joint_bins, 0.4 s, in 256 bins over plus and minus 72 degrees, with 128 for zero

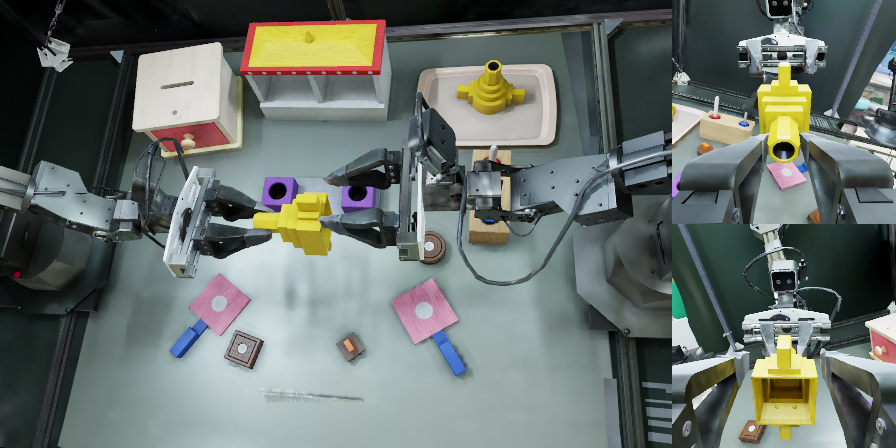R joints -3 -19 58 -4 -40 19, 3 -57 258, -1 100 0, 96 2 -28, 52. L joints -2 -5 58 -1 -53 -14, -8 35 209, -1 -100 0, -97 1 26, 24. Camera -241 -192 854, 33 20 -92, 7 -98 -18

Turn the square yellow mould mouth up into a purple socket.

128 132 124 128 128 128 203 128 128 128 128 128 128 48
